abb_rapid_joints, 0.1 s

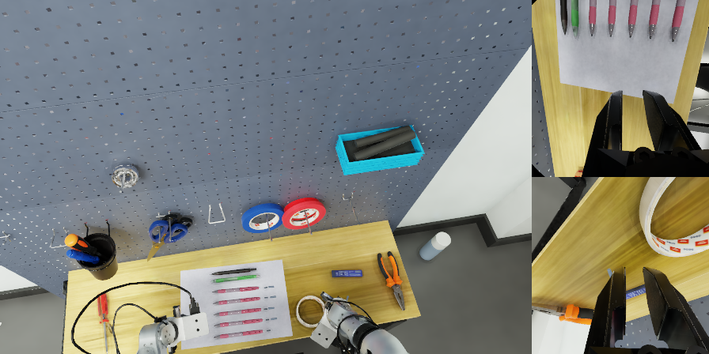R joints -52 -56 81 19 -43 -3 32, 274 -235 44, 30 -10 -95, 56 82 9, 16. L joints -16 45 -27 -15 30 36 -56, 244 149 86, 31 -22 -92, -95 -16 -28, 19. Camera 73 -33 1132, 49 -3 -87, -5 -100 1
T_ROB_R: MoveAbsJ [-51.8,-56.0,81.1,18.5,-43.5,-3.3,31.7], vmax, fine, tool0;
T_ROB_R: g_MoveTo 15.8;
T_ROB_L: MoveAbsJ [-16.0,44.5,-26.7,-14.9,30.0,35.6,-56.2], vmax, fine, tool0;
T_ROB_L: g_MoveTo 19.3;

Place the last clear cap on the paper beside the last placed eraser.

T_ROB_R: MoveAbsJ [-53.8,-56.4,83.5,24.4,-47.6,-8.2,27.4], vmax, fine, tool0;
T_ROB_R: g_MoveTo 16.9;
T_ROB_L: g_MoveTo 19.5;
